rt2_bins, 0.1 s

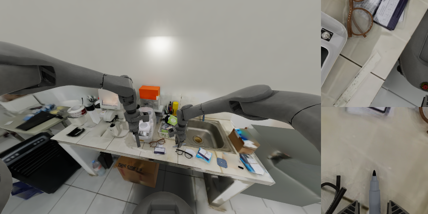R 519 -120 20, 0 0 -100, 96 27 0, 31. L 466 189 175, 0 0 -100, -94 -34 0, 119. Base. Camera 52 24 712, 84 1 -55, 1 -100 0

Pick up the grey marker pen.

0 128 128 127 128 128 128 190 128 128 128 128 128 128 2 128 128 128
